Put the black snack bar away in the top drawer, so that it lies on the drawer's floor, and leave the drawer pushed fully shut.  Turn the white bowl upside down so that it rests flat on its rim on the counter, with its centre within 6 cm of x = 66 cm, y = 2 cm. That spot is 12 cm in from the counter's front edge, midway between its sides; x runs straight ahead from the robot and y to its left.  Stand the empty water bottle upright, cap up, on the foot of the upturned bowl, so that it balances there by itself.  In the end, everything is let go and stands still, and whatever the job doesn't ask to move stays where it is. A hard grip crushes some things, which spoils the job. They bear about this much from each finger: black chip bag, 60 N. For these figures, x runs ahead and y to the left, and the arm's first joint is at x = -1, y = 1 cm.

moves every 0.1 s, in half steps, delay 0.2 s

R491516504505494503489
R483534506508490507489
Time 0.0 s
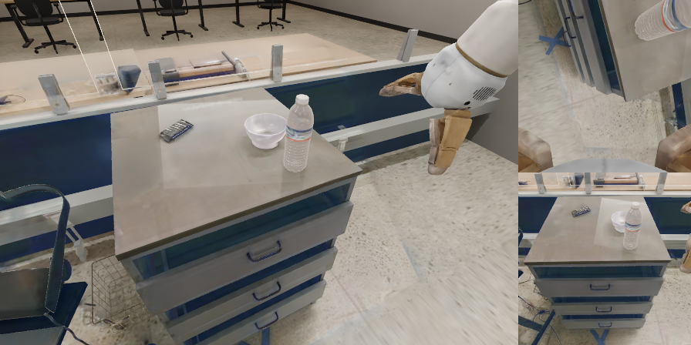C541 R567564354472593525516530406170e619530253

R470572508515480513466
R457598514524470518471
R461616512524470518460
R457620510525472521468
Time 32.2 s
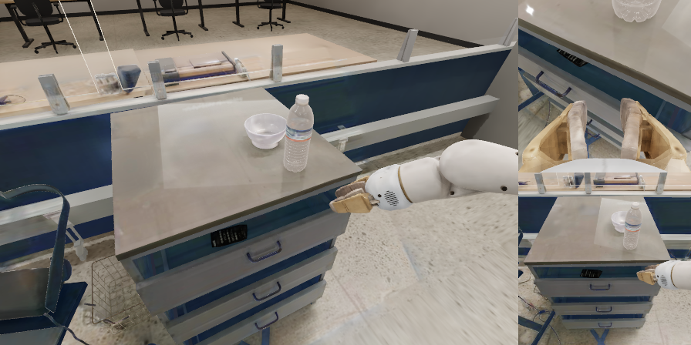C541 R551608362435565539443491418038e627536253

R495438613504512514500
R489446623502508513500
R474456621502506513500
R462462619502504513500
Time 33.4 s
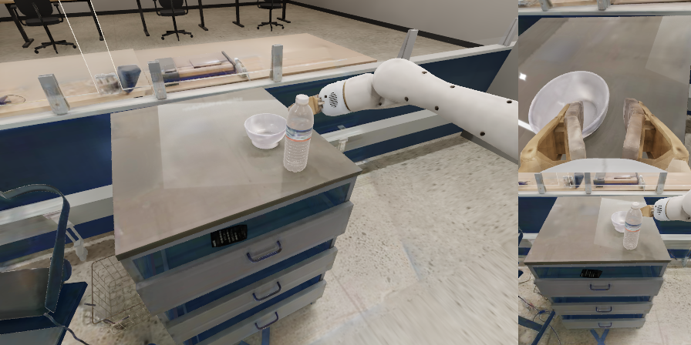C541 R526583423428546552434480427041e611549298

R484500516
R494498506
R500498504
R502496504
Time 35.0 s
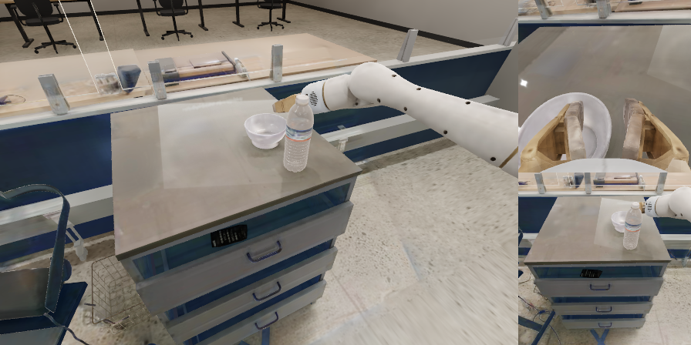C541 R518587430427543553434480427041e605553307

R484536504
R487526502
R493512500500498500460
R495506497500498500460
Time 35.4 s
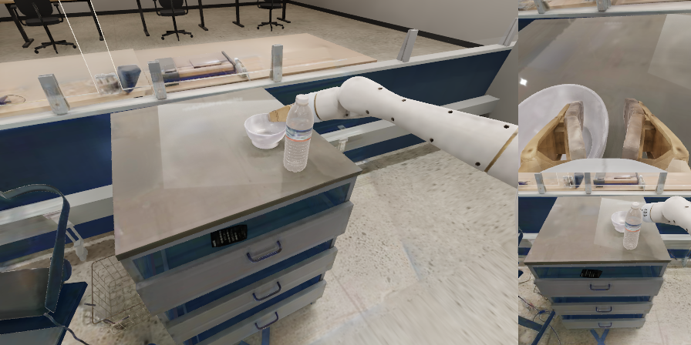C541 R515594432427544553435479427041e603556310

R499502497499500502474
R503500499499500502494
hold
hold
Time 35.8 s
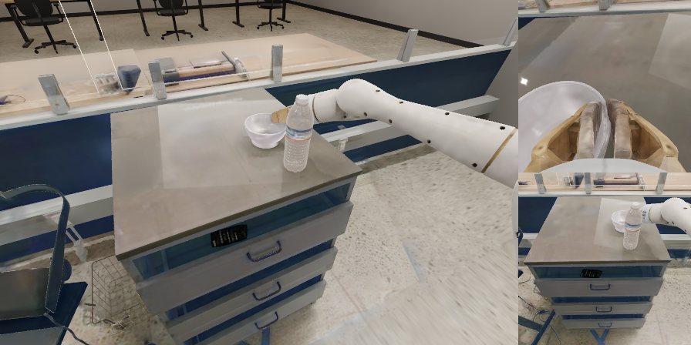C541 R514595432427543553435479427005e603556310

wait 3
R498492499
R498482499
R499462502
R497440501
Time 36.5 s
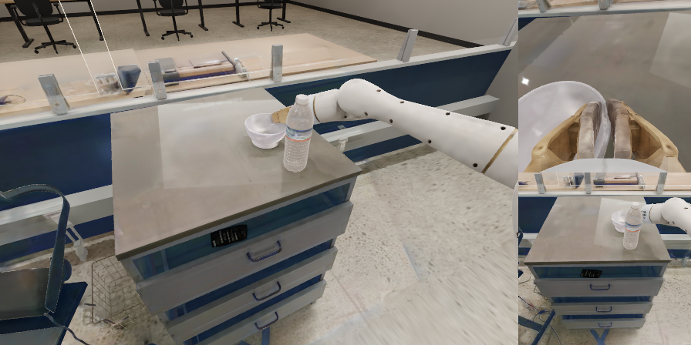C541 R514596432427544552435479427005e603556310

R496440500
R496454500
R497474501
R497482501
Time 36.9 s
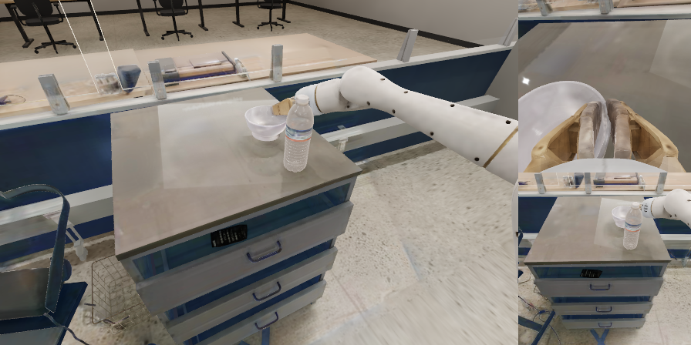C541 R514589432427544552435479427005e602555310

R498486499
R498486499
R498490499
R500494500
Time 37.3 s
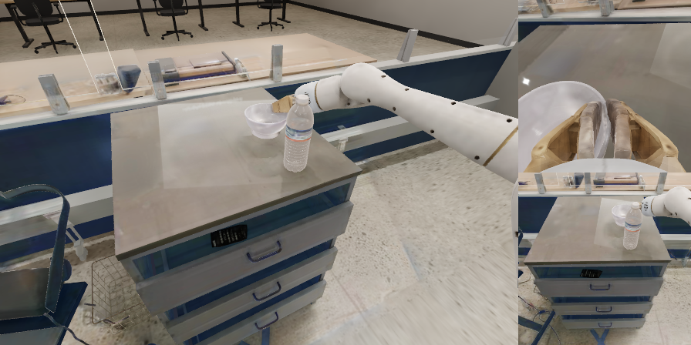C541 R514587432427544552435479427005e602555310

hold
hold
hold
hold
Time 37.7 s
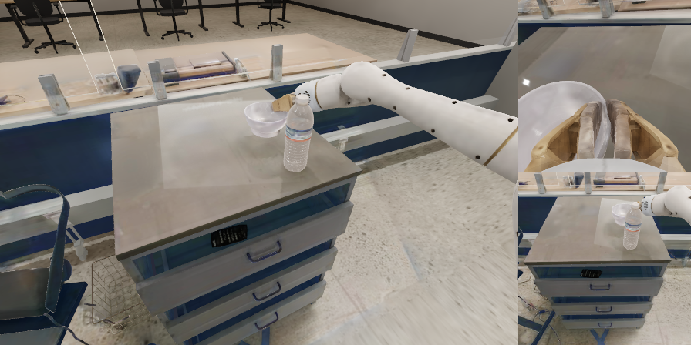C541 R514586432427543552435479427005e601554309

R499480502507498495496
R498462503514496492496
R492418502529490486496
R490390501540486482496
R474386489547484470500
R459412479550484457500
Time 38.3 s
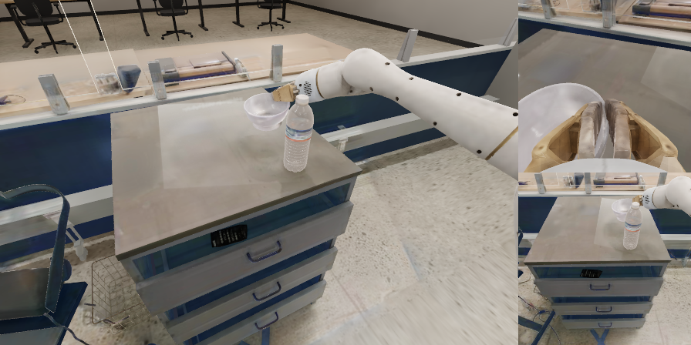C541 R513570433427539556439501421000e599551308

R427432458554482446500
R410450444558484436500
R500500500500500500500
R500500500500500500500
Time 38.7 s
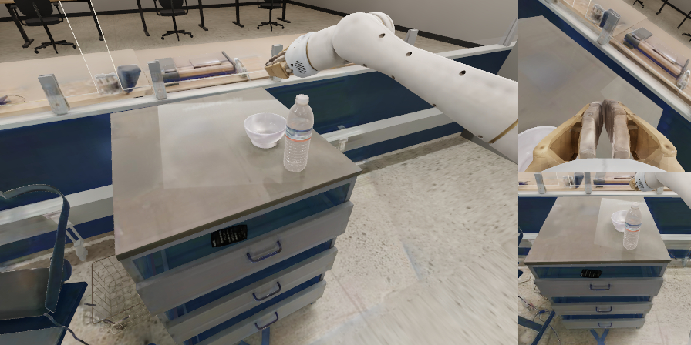C541 R504555428438542566458554427000e594545303

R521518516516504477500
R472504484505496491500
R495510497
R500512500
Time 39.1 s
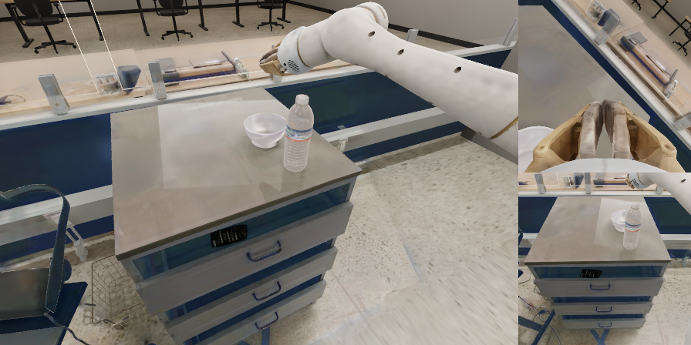C541 R505554428438541567458554427000e592543301

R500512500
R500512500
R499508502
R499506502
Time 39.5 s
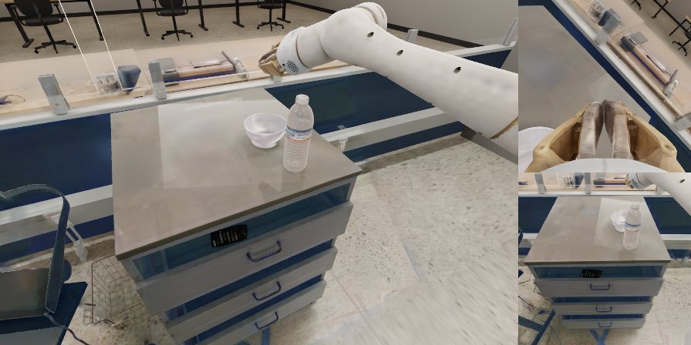C541 R504555428438541567458554427000e592543301

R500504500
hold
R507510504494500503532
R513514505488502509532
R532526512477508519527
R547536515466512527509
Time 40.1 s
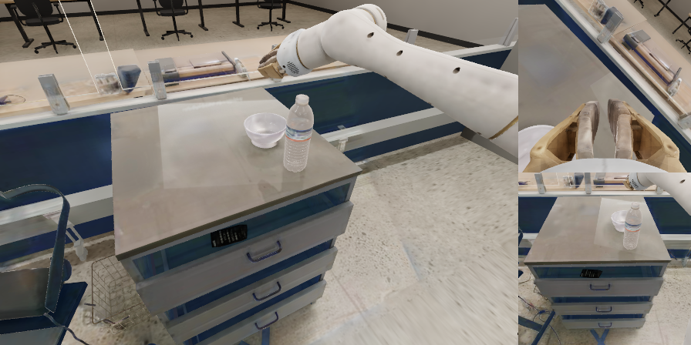C541 R505557428437543565456550425027e593544302

R556548519461514531508
R555554518460514533505
R548580509457516535500
R537604500453518538500
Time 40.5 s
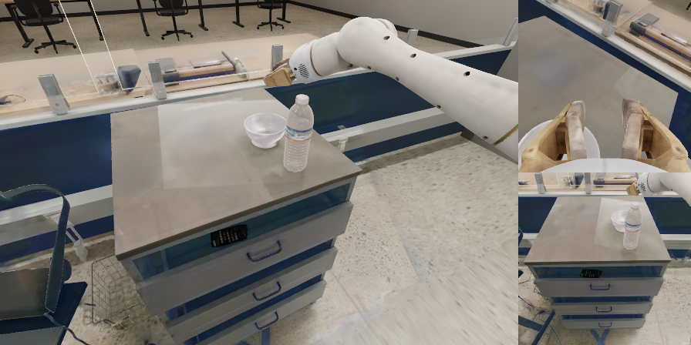C541 R512564429433545559444521420039e597547304

R528598495462514526500
R521574496473510519500
R510534499487506511500
R507514500
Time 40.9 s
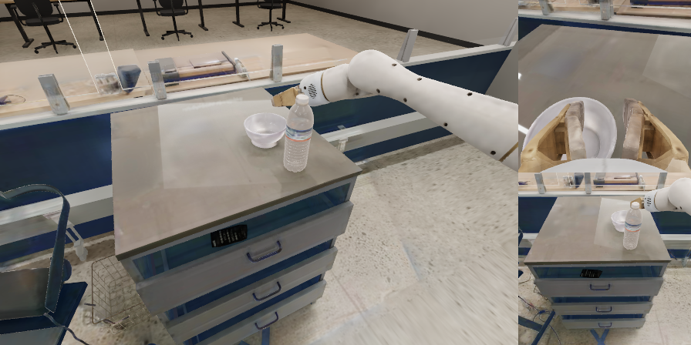C541 R517581429428545553435484426040e603551306

hold
hold
R502498501
R502496501
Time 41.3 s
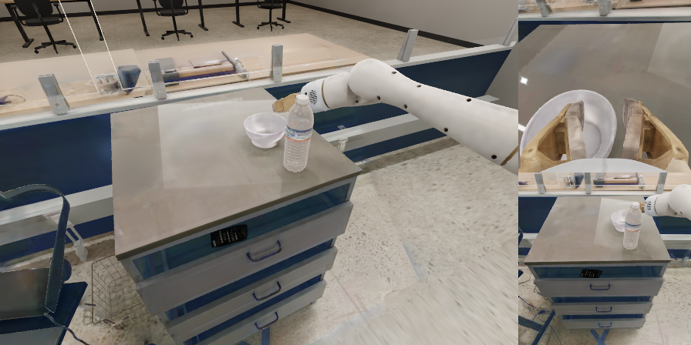C541 R518585429428545553434479428040e604552306

R502498501
R495512509502494501500
R486528517500488500500
R481552521497492501500
R476560521497496501500
R481548512
R486532508
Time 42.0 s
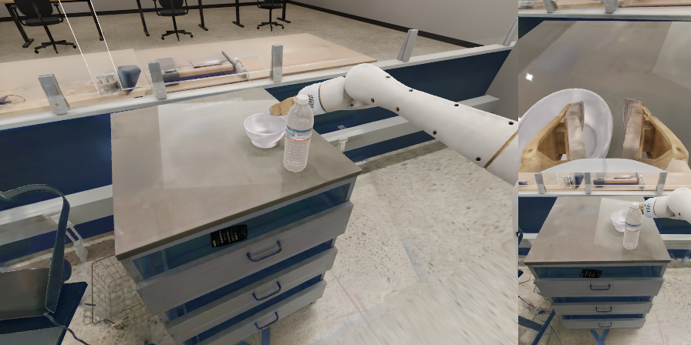C541 R515592432425545549438480424040e603557311

R491516504500498500460
R493510500500498500460
R496504500500500500475
R497502501500500500495
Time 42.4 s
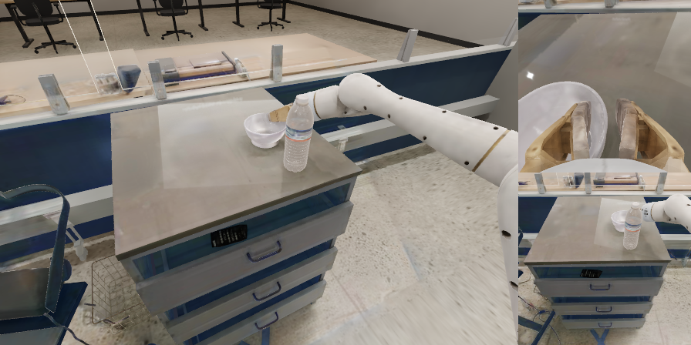C541 R514595433425545548439480423016e602559313

hold
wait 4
R498492499
R498484499
R499462502
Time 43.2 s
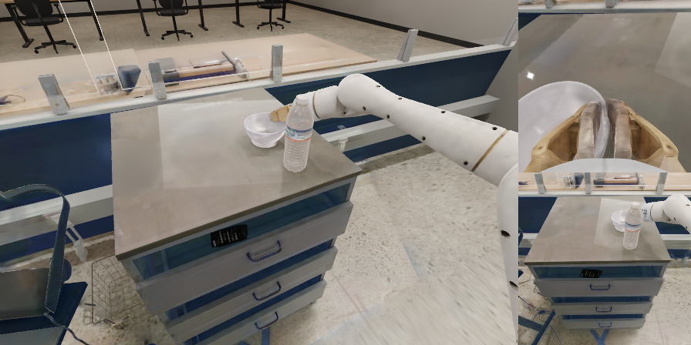C541 R513595433425545548439480423006e602559314

R499442502
R499440502
R498454499
R500472500
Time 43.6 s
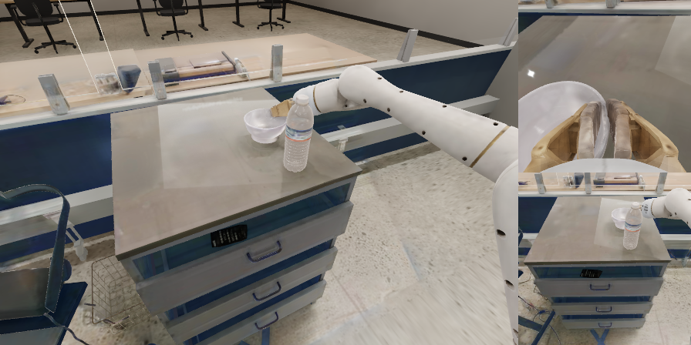C541 R513589433425546548439479423006e600558314

R500480500
R500484500
R502484501
R502484501
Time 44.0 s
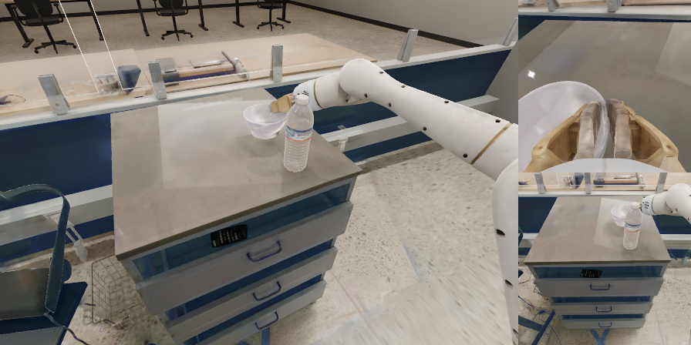C541 R513588433425546547439479423006e600558313

R502484501
R502490501
R502494501
R500496500
hold
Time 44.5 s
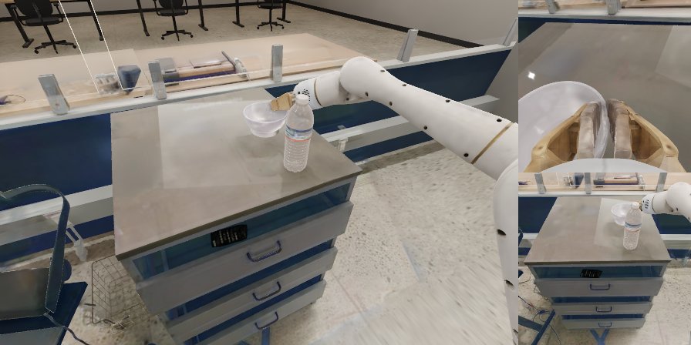C541 R513586433425545548439479423006e600558313

hold
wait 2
R500490500504498498496
R499478502508496498496
R496452502517494494496
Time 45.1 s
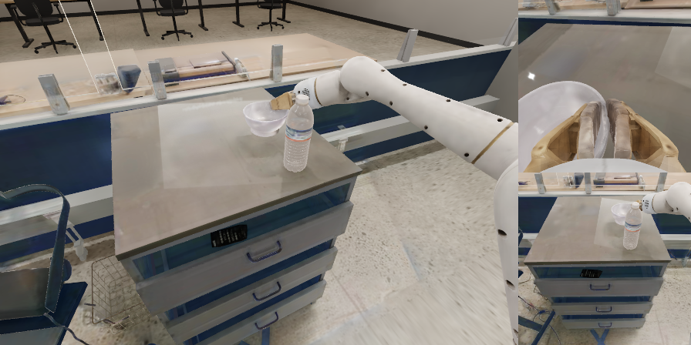C541 R513585433425545548439480423006e600557313

R495434501524492491496
R493420500528490488496
R493418500529490486496
R481426493534488481496
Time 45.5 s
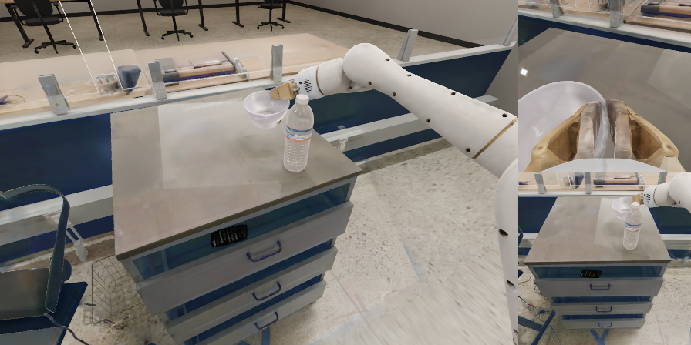C541 R513573434425542551443497418006e598556312

R470434485537488475496
R452444470541488466496
R441450462543490458496
R423456449549488452496
